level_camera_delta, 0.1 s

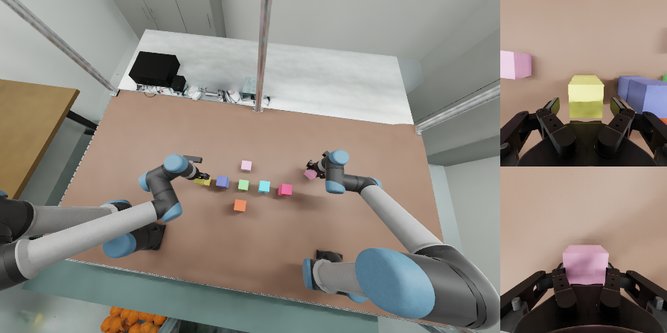R 400 893 215, 0 100 0, 71 0 -71, 51. L -300 831 168, -1 100 0, 99 1 -13, 85. Camera 959, 0 96 27, 100 0 0

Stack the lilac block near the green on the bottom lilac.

R500480502501500500460 L501483501500500500501
